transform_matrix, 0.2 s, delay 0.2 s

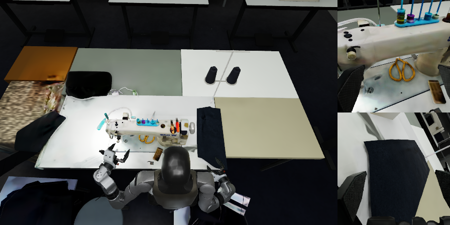R 138 -239 65, 89 38 -25, 42 -47 78, 81. L 161 284 260, 90 -35 -27, -35 -93 3, 82. Camera -112 42 1145, 49 0 -87, 2 -100 2
right matrix: -0.182 0.418 0.890 0.138 0.795 -0.469 0.383 -0.239 0.578 0.778 -0.247 0.065; gripper: 0.081
left matrix: 0.265 -0.354 0.897 0.161 -0.070 -0.935 -0.349 0.284 0.962 0.030 -0.272 0.260; gripper: 0.082

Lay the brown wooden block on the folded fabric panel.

right matrix: -0.176 0.477 0.861 0.129 0.836 -0.390 0.386 -0.236 0.520 0.788 -0.330 0.064; gripper: 0.082
